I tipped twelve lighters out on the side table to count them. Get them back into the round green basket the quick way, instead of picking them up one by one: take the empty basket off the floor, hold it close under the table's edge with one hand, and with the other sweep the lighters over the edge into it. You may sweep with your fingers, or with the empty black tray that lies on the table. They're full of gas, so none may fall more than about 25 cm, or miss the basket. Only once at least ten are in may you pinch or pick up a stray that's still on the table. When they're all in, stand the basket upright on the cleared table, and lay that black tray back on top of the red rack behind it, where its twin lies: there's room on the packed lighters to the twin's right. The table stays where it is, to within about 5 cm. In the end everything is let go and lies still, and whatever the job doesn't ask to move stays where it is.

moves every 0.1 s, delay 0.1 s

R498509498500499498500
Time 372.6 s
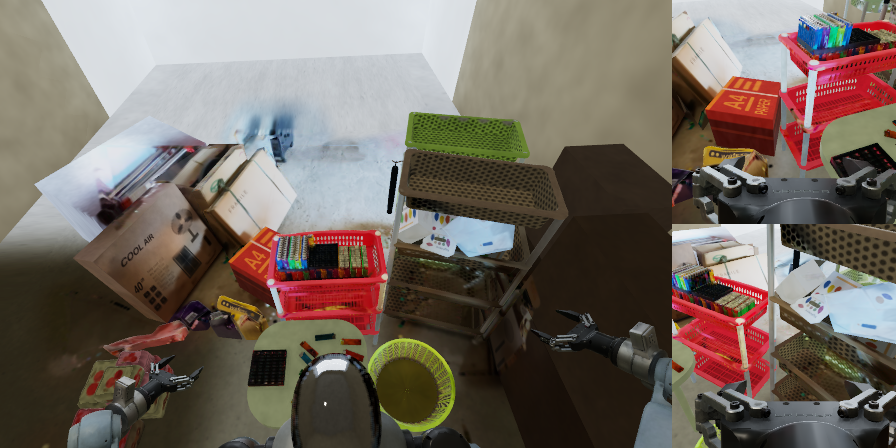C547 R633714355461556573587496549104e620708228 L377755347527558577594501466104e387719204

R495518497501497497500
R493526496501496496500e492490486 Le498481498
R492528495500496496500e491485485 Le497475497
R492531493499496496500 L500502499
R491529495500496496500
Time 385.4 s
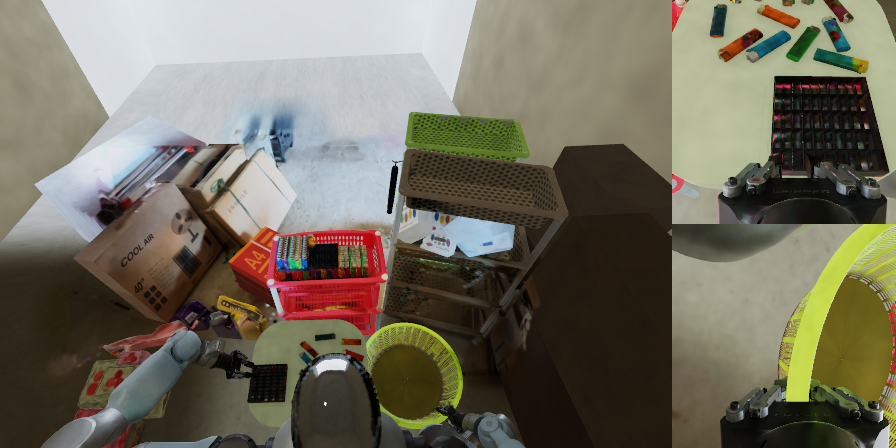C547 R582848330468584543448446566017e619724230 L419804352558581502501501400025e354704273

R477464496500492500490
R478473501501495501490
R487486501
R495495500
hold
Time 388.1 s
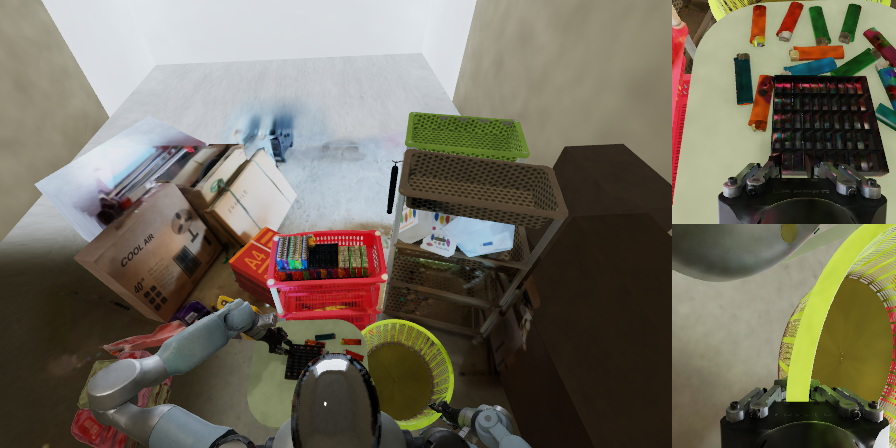C547 R574835329464584540442446561017e619715228 L452801370547588497493500400025e362705307

L530497504501502500490
L530497502
L531496501500502499490
L531496501
L530497502500502499490
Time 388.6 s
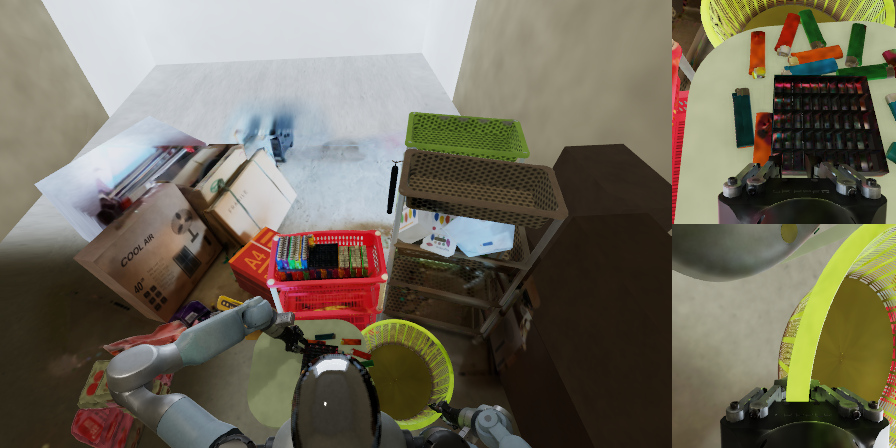C547 R574835329464584540442446561017e619715228 L467801370547588496490501400025e367707317

L530497502e514494522
L529497502500502500490e515493523
L527497502
L528497502501502500490
L529497501
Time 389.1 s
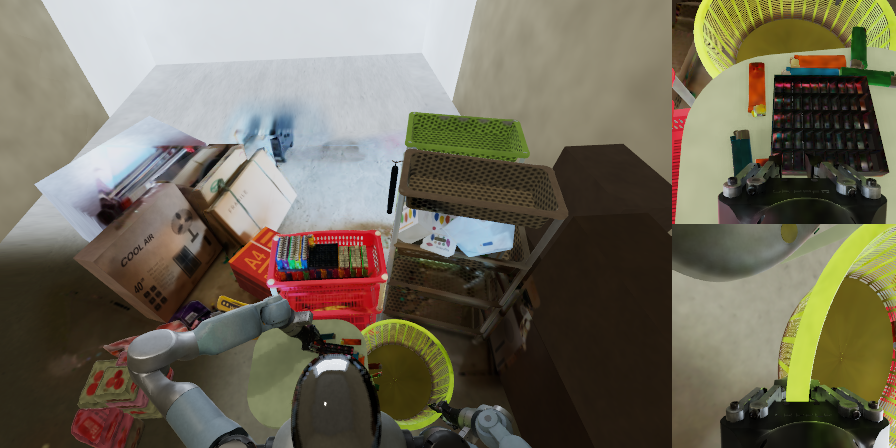C547 R574835329464584540442446561017e619715228 L481801370547588494487501401025e375706327

L530497500500502499490
L530497500e519491521
L528496501e520488520
L525497501
L507488503
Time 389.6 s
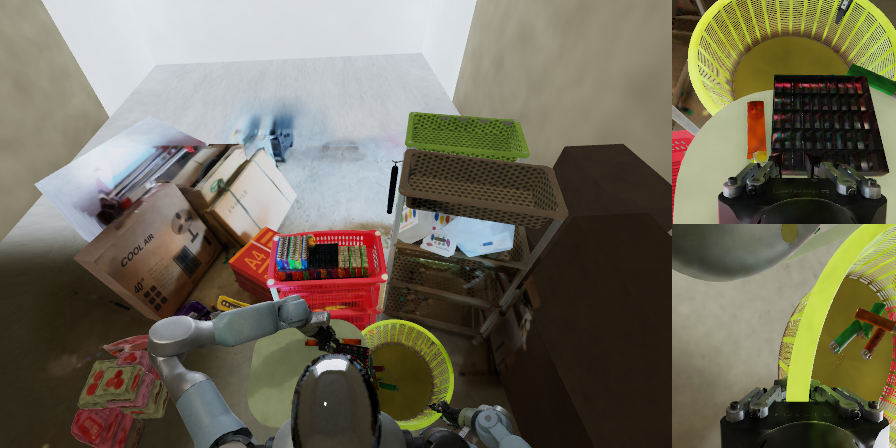C547 R574835328464584540442446561017e619715228 L495801369547588493485501401025e382704336

L491478506
L479481512e491475491
L476490513501501499490e493478492
L470498513
L471498513
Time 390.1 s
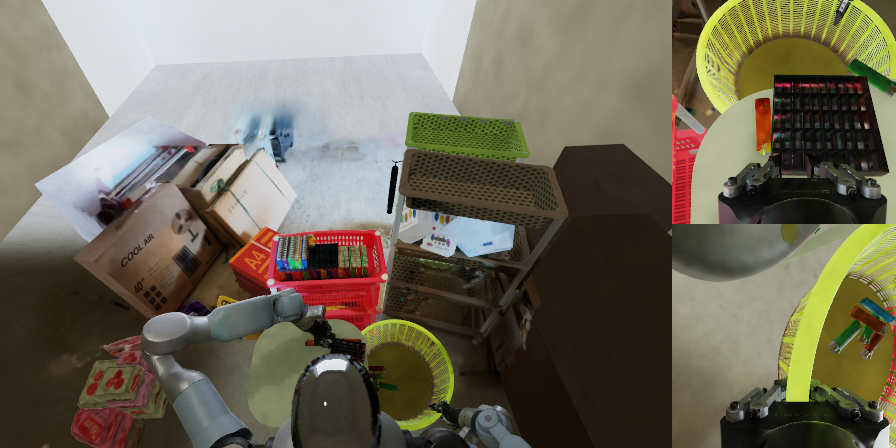C547 R574835329464584540442446561017e619715228 L489796373547588493483501401025e381698335

L473497513
L473497513
L472497513
L472497513
L472497513
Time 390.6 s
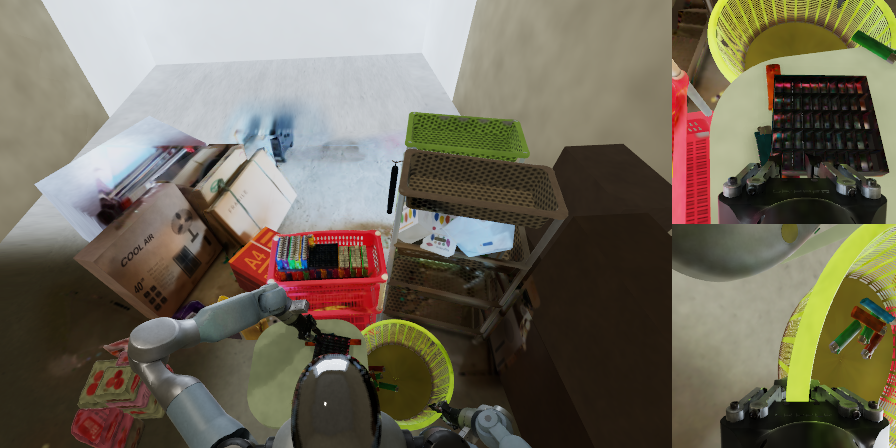C547 R574835329464584540442446561017e619715228 L475797378547588493483501401025e376696329

L472497513
L472497513
L472497513
L472496513
L472496513
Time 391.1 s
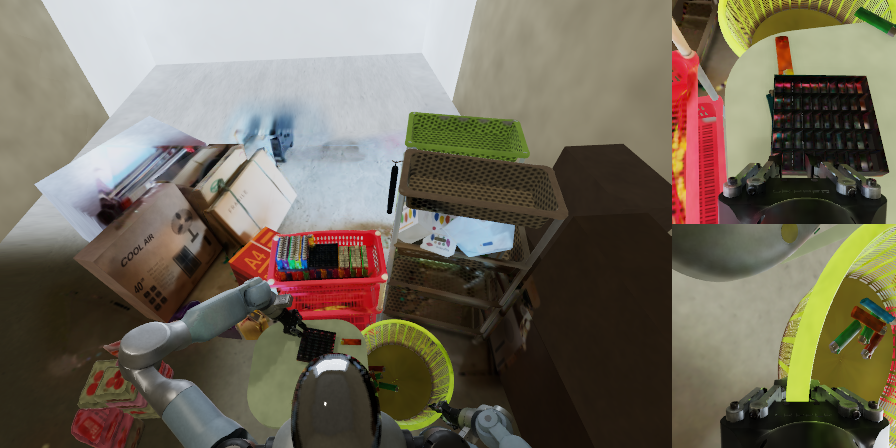C547 R574835329464584540442446561017e619715228 L462797384547588493483501401025e373696326

L472497514
L472497513
L472497513500500500490
L472497513
L471497514
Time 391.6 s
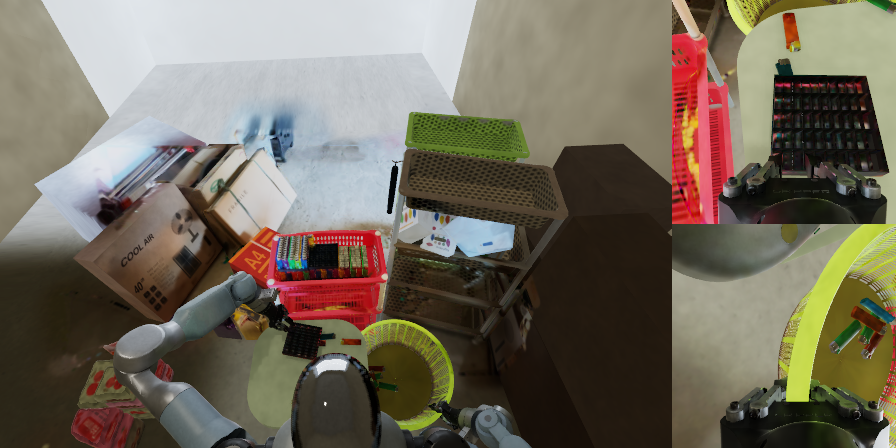C547 R574835329464584540442446561017e619715228 L449796389547588492483500402025e372696323

L471498512
L473495511
L477493510
L483492509
L481486509
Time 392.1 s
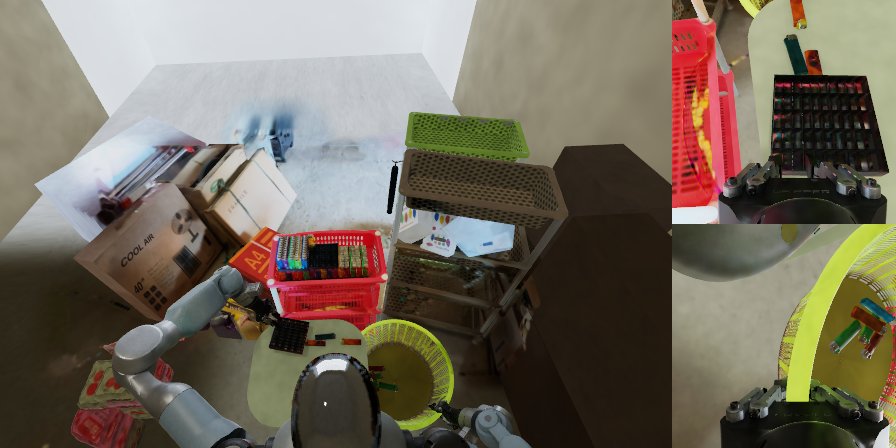C547 R574835329464584540442446561017e619715228 L436795394547588492483500401025e371696323

L477479510
L484484510
L495491507
L501496501
L502496501
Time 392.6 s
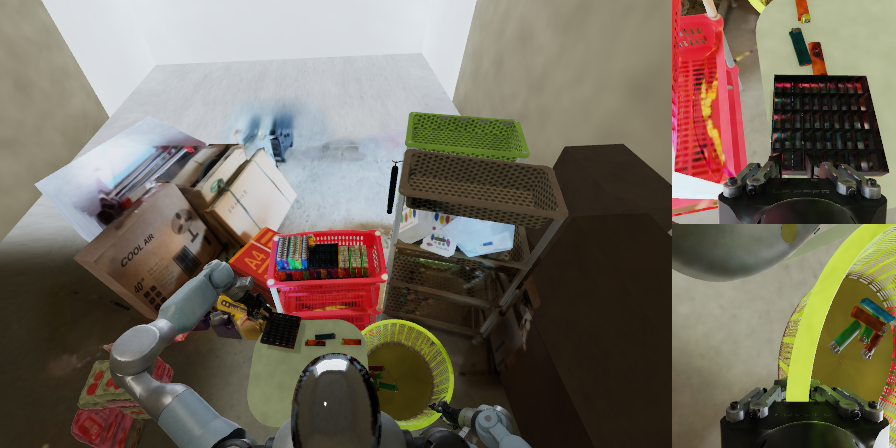C547 R574835329464584540442446561017e619715228 L429791397547588492483500401025e371695322

L502496501
L502496501
L501496501
L501497501
hold
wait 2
